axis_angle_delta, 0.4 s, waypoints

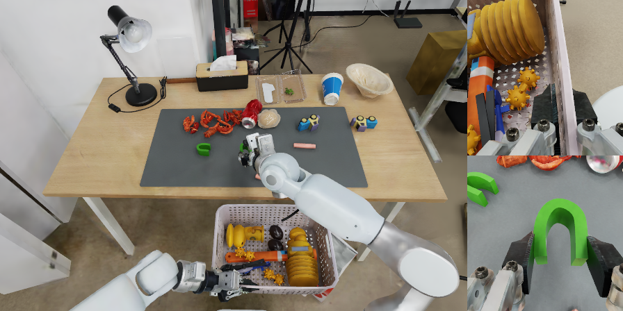R 625 -8 93, 73 28 -62, 35 -94 -2, 40. L 214 -29 -18, 4 -82 -57, -99 3 -10, 4. Camera -3 -14 863, 62 5 -78, 2 -100 -5

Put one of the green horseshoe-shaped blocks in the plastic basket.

right position: -14.9 -5.5 -2.0; rotation: -0.12 -0.10 0.99 21.4; gripper: 0.0
left position: 0.0 0.0 0.0; rotation: -0.85 -0.50 -0.15 0.1; gripper: 0.0
